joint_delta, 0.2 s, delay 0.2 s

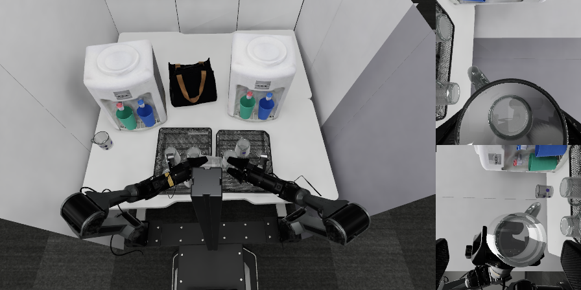R joints 28 68 -9 -41 -59 110, 191 -69 263, 47 88 -3, -1 -3 -100, 92. L joints -38 75 -16 31 -54 -104, 205 32 251, 45 -89 -7, 1 -8 100, 70. Camera -162 -4 1091, 47 -2 -88, -3 -100 1

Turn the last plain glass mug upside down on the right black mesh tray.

R500502506505481503501 L490504502487454493459
